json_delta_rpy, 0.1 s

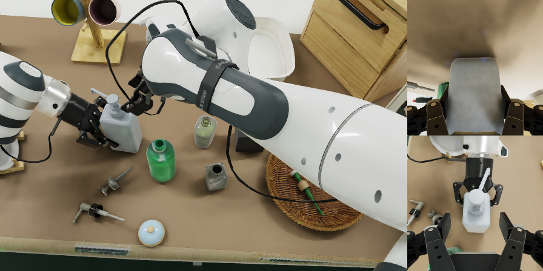R 464 165 231, 5 64 -76, 100 -8 -1, 69. L 471 223 44, -12 -76 -63, 99 -16 0, 62. Camera -3 1 851, 52 -1 -86, 4 -100 4

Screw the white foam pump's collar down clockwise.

{"right": {"position": {"x": 0.7, "y": 5.1, "z": -7.7}, "grip": 0.67}, "left": {"grip": 0.25}}
